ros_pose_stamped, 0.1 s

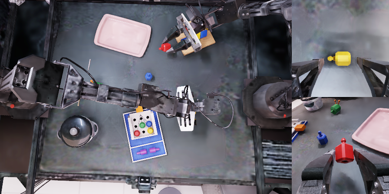R 197 -66 65, -44 86 -24, 90 42 -14, 31. L -40 -167 28, 4 -49 -87, -100 -9 0, 65. Camera -104 4 708, 15 1 -99, 4 -100 0
right_pose: {position: {x: 0.1966, y: -0.0656, z: 0.0650}, orientation: {x: -0.458, y: -0.641, z: -0.283, w: 0.547}}
right_gripper: {position: 0.0312}
left_pose: {position: {x: -0.0395, y: -0.1668, z: 0.0279}, orientation: {x: 0.712, y: -0.654, z: 0.189, w: 0.173}}
left_gripper: {position: 0.0650}

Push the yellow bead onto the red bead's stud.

right_pose: {position: {x: 0.1967, y: -0.0656, z: 0.0650}, orientation: {x: -0.458, y: -0.641, z: -0.283, w: 0.547}}
right_gripper: {position: 0.0229}
left_pose: {position: {x: -0.0365, y: -0.1694, z: 0.0235}, orientation: {x: 0.714, y: -0.651, z: 0.189, w: 0.172}}
left_gripper: {position: 0.0659}
